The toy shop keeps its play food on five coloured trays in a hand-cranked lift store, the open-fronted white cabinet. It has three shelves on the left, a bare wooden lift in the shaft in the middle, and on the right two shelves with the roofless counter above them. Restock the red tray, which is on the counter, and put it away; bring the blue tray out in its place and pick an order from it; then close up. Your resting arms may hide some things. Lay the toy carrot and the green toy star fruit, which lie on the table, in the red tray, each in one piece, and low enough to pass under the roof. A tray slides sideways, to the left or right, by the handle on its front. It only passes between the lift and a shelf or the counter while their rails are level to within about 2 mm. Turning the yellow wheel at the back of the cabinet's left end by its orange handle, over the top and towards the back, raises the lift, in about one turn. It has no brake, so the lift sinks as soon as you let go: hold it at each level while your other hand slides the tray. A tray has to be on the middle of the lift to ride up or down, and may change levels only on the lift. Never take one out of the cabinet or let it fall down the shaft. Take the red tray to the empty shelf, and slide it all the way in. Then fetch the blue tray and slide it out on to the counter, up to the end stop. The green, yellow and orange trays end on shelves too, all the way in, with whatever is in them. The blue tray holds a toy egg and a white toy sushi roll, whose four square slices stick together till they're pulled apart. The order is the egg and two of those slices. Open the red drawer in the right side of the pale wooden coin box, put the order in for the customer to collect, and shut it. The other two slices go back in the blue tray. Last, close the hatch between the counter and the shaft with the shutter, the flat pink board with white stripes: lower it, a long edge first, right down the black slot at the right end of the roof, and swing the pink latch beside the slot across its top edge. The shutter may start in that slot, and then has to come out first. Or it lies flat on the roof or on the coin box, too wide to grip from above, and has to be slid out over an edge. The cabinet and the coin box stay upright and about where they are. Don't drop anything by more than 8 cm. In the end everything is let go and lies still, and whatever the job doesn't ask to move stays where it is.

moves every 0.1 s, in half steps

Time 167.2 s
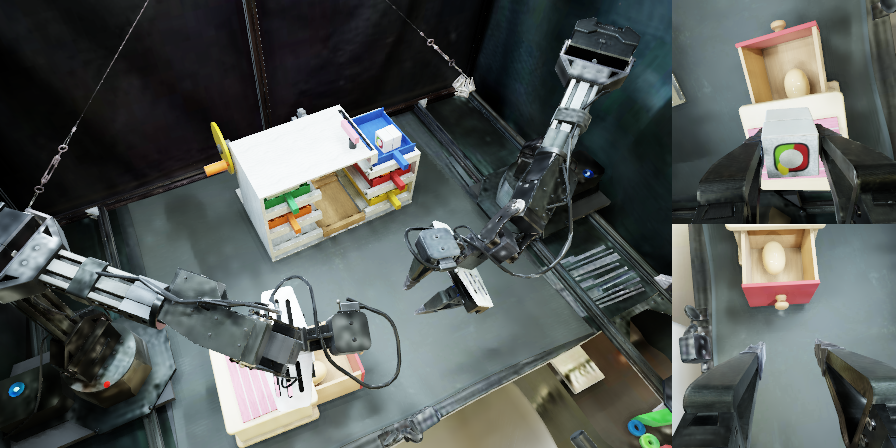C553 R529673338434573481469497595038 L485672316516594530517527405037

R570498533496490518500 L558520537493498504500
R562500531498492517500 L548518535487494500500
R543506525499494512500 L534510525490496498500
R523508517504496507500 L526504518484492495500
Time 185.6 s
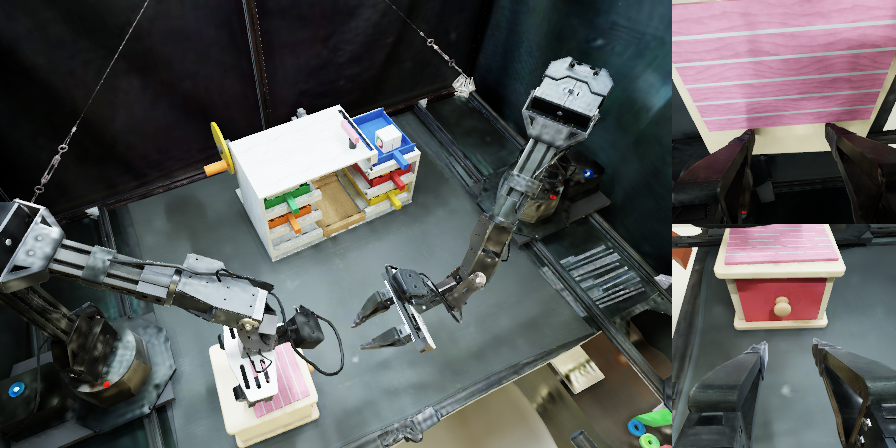C553 R505694331413538469466499594034 L458694312480598492537499407058

L544500519
L545498521
L543500520
L543498520
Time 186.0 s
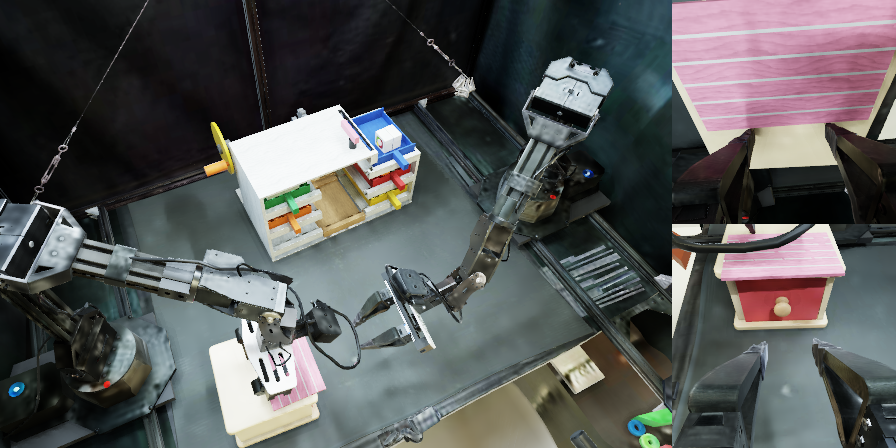C553 R505694331413538469466499594034 L465694314480598492537500407058

L539496518
L528498514
L516498509
L505472504
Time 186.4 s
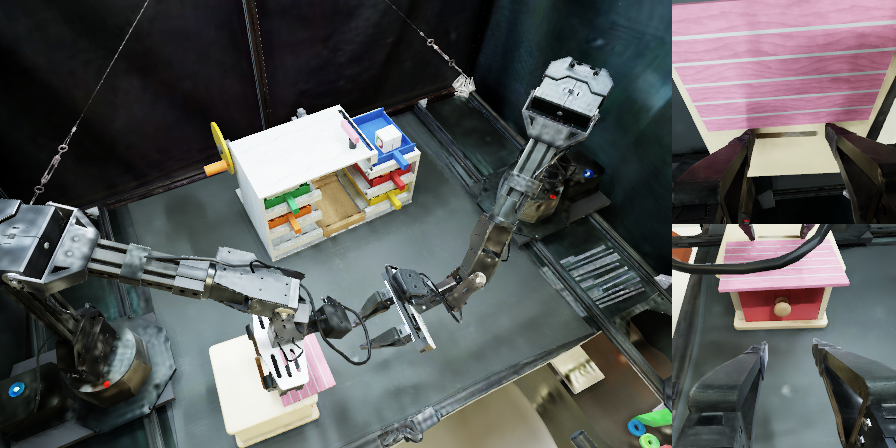C553 R505694331413538469466499594034 L468694316480598492537500407058

L497448504500500496500
L494432501
L494426497
L497448499
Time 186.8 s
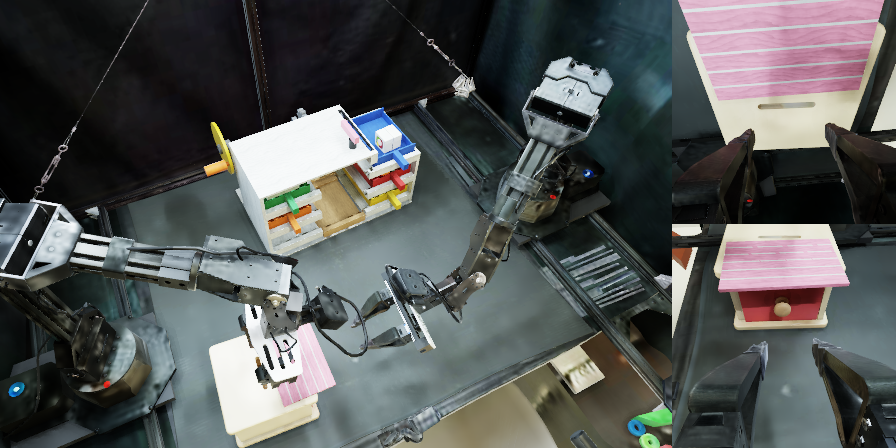C553 R505694331413538469466499594034 L466685316480598492537500407058

L502474499
L504492500
L504496500
L500500500500500500500
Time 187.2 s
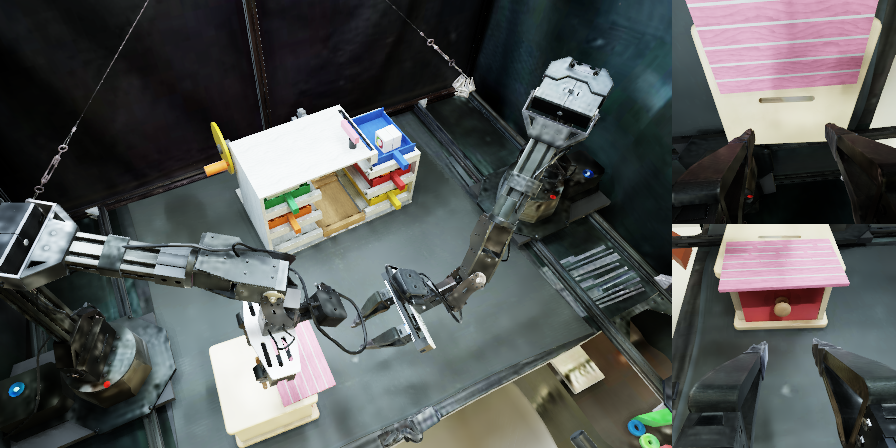C553 R505694331413538469466499594034 L466683316481598492537499407058

L500500500
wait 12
R497500499512496510500 L487474505505500488500
R495500498524490519500 L473448510510500476500
R497504499520492516500 L474452507509502479500
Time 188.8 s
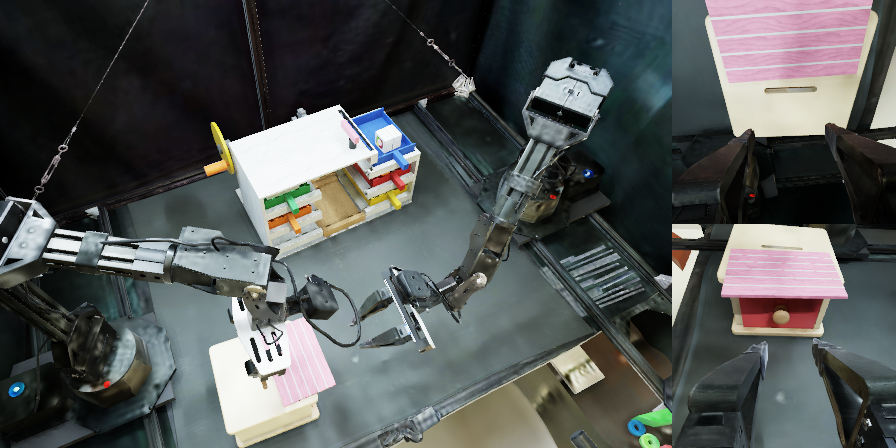C553 R505692331411534469464491593034 L464678317488599495537500407058

R497514499524490515500 L466452509509502479506
R497516499527490517500 L458450515513500477506
R497516499524492515500 L460454514511500478500
R497516499525490516500 L458452515511500478505
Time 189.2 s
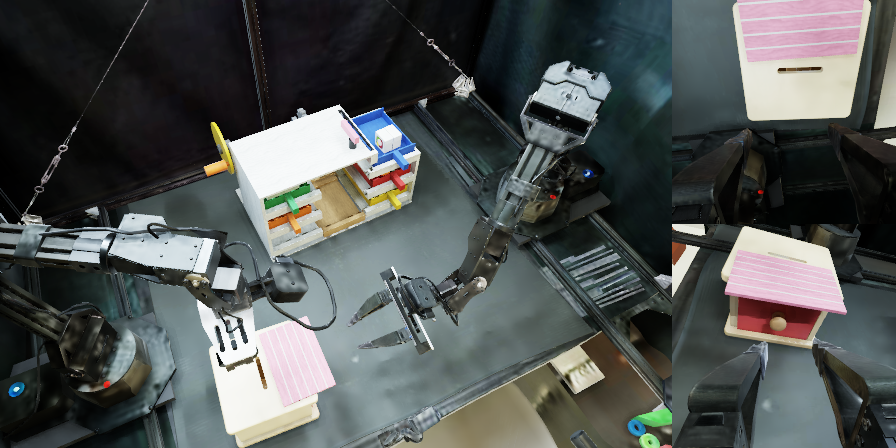C553 R504692330410529467460476589034 L458669319502600501537500407065

R499516498528488519500 L455448517512500476500
R498516501525492516500 L460456514509500479500
R497516499524492515500 L463460515510500481500
R496516500524492515500 L466464516510500481500
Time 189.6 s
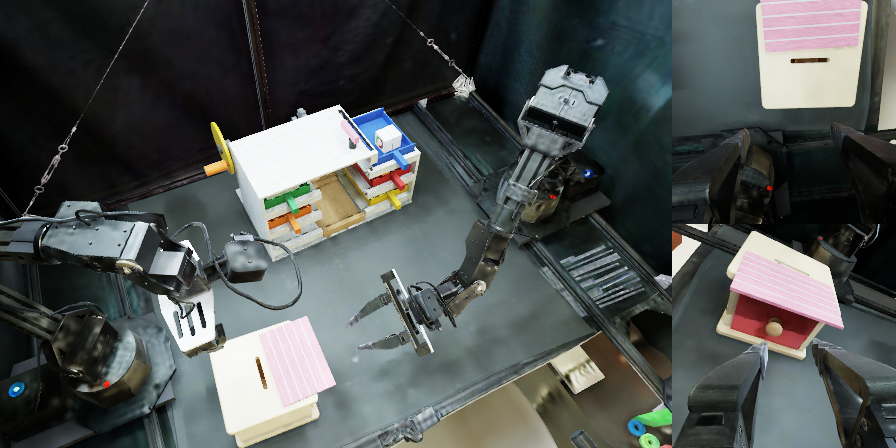C553 R504691330409523465458460581034 L451660321516598506537500407067

R496516500523492513500 L466466513508500482500
R496518505516494509500 L474476511507500487500
R494516506521492514500 L488492507504500495500
R490514507529490521500 L496502505
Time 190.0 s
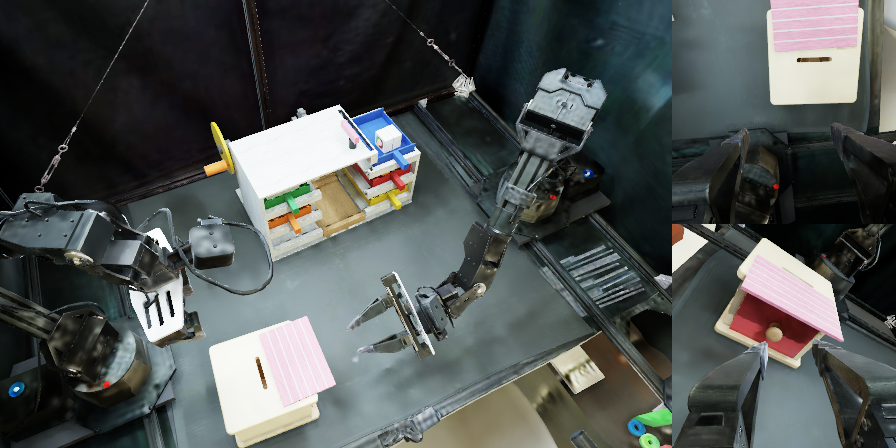C553 R504691328410519462458447573034 L447655323524597509537499407067

R486516508536490524500 L499508503
R484514508536490524500 L501508502
R486516508534490525500 L501508502
R488516507534488525500 L501508502
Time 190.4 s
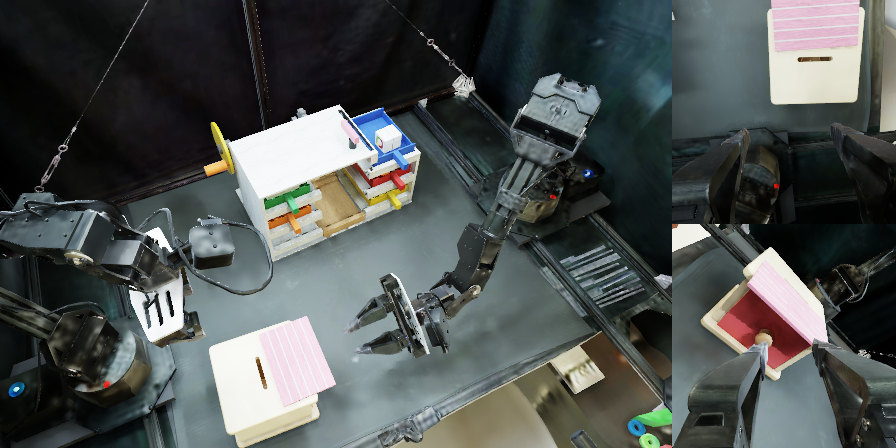C553 R503691327411512457463427557034 L447655323524597509537499407067

R488516507534488525500 L501508502
R489516506534488525500 L501508502
R489516506534488525500 L501508502
R488516507535488527500 L501506502
